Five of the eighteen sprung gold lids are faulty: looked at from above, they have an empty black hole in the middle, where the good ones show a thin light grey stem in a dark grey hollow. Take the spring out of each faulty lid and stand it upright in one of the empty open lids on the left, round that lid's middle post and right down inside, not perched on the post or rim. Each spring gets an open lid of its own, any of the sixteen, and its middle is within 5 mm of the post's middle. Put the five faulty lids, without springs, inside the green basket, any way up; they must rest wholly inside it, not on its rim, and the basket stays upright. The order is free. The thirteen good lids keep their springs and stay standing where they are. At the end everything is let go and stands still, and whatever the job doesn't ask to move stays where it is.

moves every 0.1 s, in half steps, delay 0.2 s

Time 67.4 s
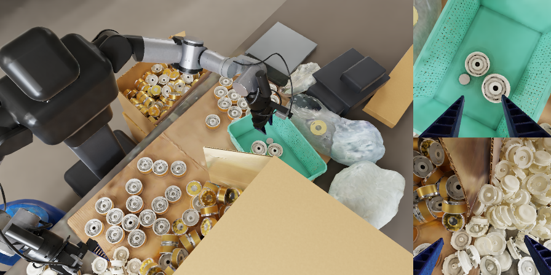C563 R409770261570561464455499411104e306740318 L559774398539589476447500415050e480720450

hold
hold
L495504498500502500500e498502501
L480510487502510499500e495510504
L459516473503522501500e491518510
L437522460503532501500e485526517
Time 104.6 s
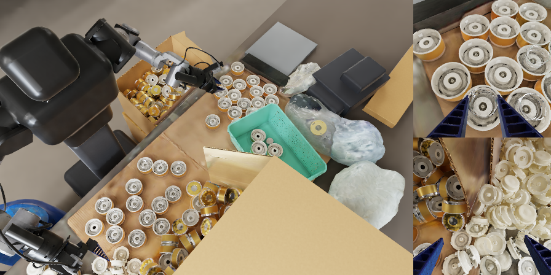C563 R409770261570561464455499411104e306740318 L515807476573564524531500405037e409742489

L498520501
L500512500
L500508500
L500502500500500500514
L500502500500500500514
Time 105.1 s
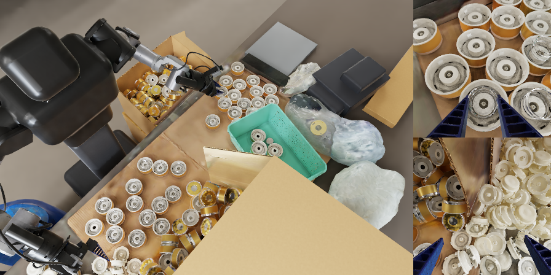C563 R409770261570561464455499411104e306740318 L515811476573564524531500405037e409744487

L500500500500500500511
hold
hold
hold
hold
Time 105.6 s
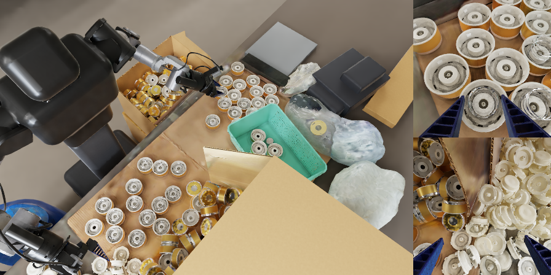C563 R409770261570561464455499411104e306740318 L515811476573564524531500405049e409743487

L500478500
L500456500
L503446501
L503448501
L503470501
L501488502
hold
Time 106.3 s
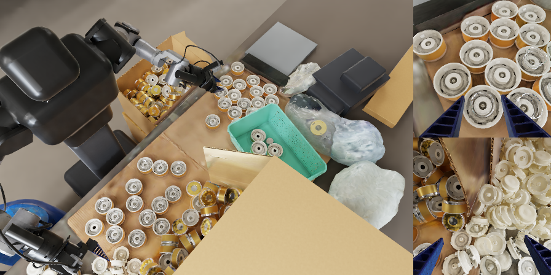C563 R409770261570561464455499411104e306740318 L515801476573564524531500405049e409740490

hold
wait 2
L503502471499506503500e510506498
L504506386495524509500e535514490
L497504280488550513500e568524482
L469492211486572519500e593526474
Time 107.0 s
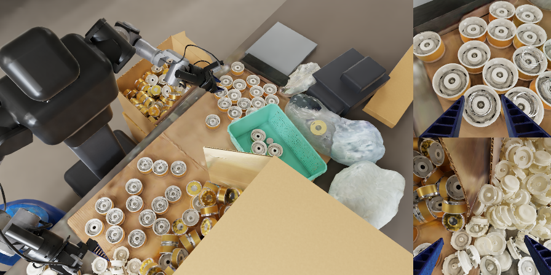C563 R409770261570561464455499411104e306740318 L515802467572567519525501403049e414741489

L427474191491588521500e608524464
L389456215500596515500e614516457
L362452271506594510500e609504455
L358456337512586508500e594496456
L380466399514570503500e574492464
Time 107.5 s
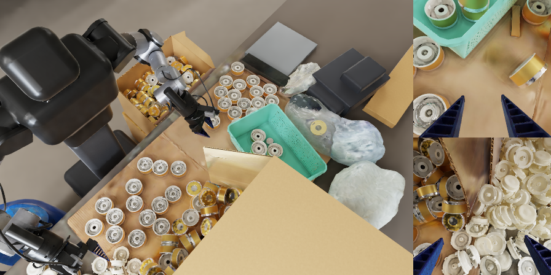C563 R409770261570561464455499411104e306740318 L493796397552579467451496413049e436745482

L428480449508542499500e545492478
L472492483502516499500e517496493
L495498498
hold
hold
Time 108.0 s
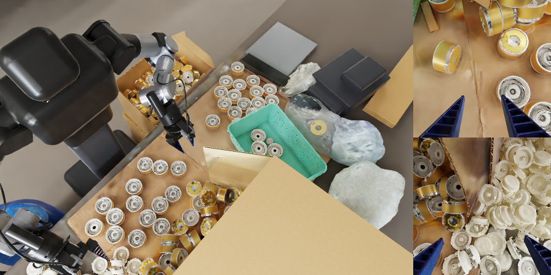C563 R409770261570561464455499411104e306740318 L477791384538582457425500434049e448745475

hold
L497504488500502500500e503504492
L483514457495508504500e507516474
L459526413489516511500e508530450
L432534372484524515500e512540422
L404536338482534514500e515544397
L373530320481542512500e513540376
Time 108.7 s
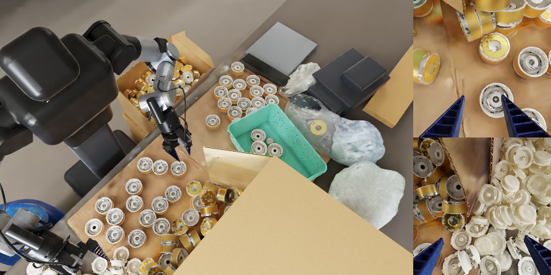C563 R409770261570561464455499411104e306740318 L469796367528580447418491443049e450749464

L344522312482550509500e511530360
L322514321484558502500e507516349
L307508344484562493500e502500348
L308508374486562486500e495484356
L322512405488558481500e488474367
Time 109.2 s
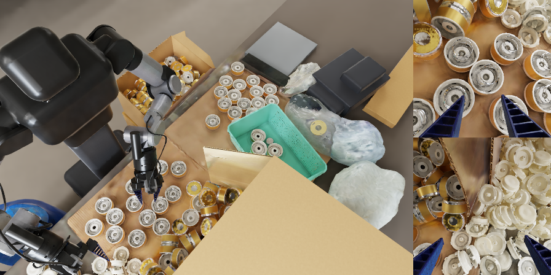C563 R409770261570561464455499411104e306740318 L427800321493571429403480489049e451755432

L349516433490552476500e482468384
L382516457492544475500e480468407
L418516472492534480500e482474434
L455512485495520487500e490484463
L488508496500506494500e496492484
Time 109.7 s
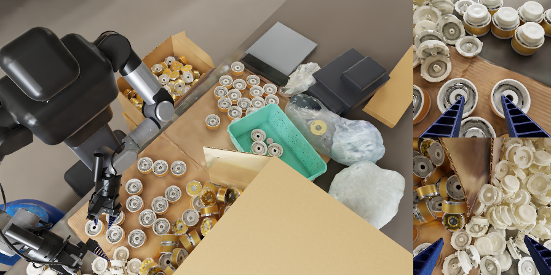C563 R409770261570561464455499411104e306740318 L390802304474567430406498533049e448750406

hold
hold
hold
hold
L500512500500500500464
L503524501500500500464
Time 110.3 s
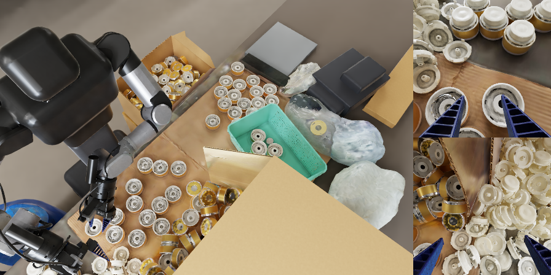C563 R409770261570561464455499411104e306740318 L388803304474567431406501535049e447748403

L501532504500500500477
L501536502500500500494
L498538501e496500495
L501540502e496498495
L501530502
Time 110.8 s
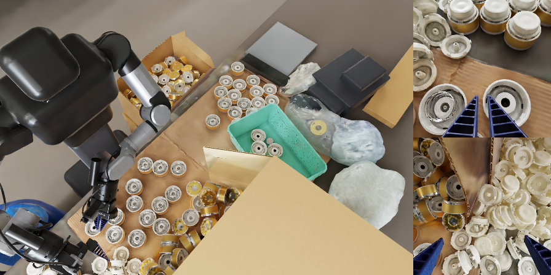C563 R409770261570561464455499411104e306740318 L388811304474567430406500535014e445749403

L501520502
L498510501500500500486
L498504501500500500486
hold
hold
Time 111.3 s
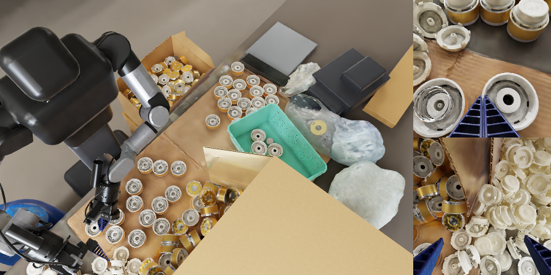C563 R409770261570561464455499411104e306740318 L388815304474567430406501535002e445749403

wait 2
L500486500
L500468500
L500426496
L499394496
L496388495e538454472
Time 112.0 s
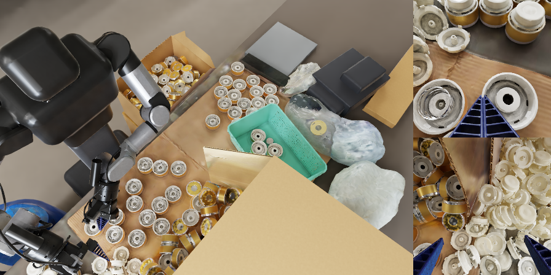C563 R409770261570561464455499411104e306740318 L389809305475568431406501535002e447747401

L496402495e534452472
L500410496
L499410496
L499444496
L499478496
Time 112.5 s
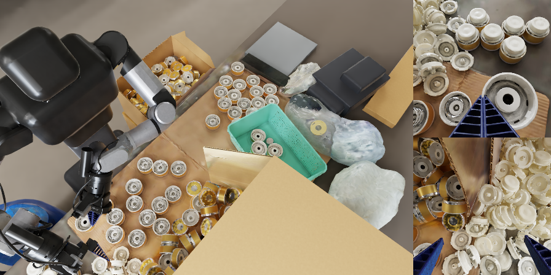C563 R409770261570561464455499411104e306740318 L388785304474568431406500535002e453739397

hold
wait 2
L504496500e503500503
L511490500501498504498e506504510
L524484501502494510498e509512522
L538478502502490516498e513520533
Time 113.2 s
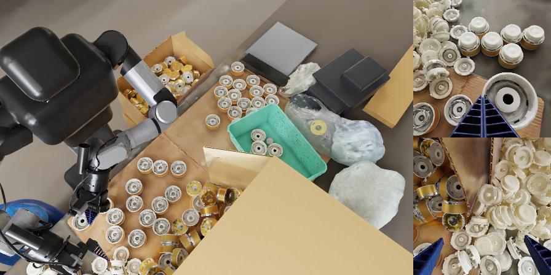C563 R409770261570561464455499411104e306740318 L389782304474567431406500535002e455737397

L553474505504486520498e516526545
L569470507502484521498e515528554
L587468513500480522498e516532567
L601470522500478522498e513532577
L617470533497478520498e510532586
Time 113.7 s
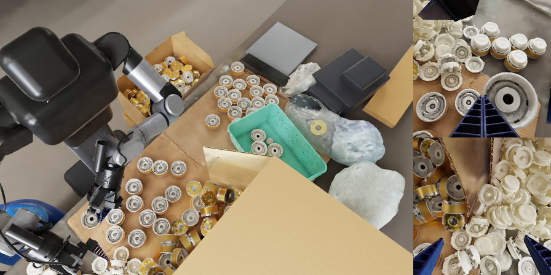C563 R409770261570561464455499411104e306740318 L405775306472564429404483523002e458743409

L630474545497476519498e508528596
L640478561497476514498e504524602
L644480576497476508498e499518606
L643484590497476503498e494510610
L634486604497480497498e490502610
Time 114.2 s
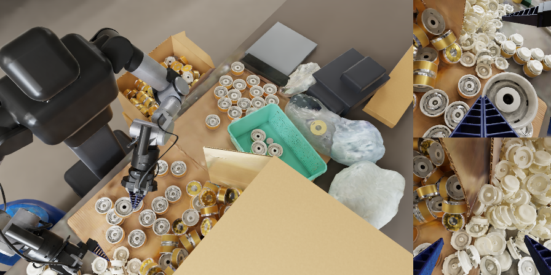C563 R409770261570561464455499411104e306740318 L438769319478559422405470504002e460749433

L627486613499482492498e485494609
L612484619502482488498e481486604
L597482619502486484498e480480601
L579482617505490481498e479472592
L563480611507494480498e479468582
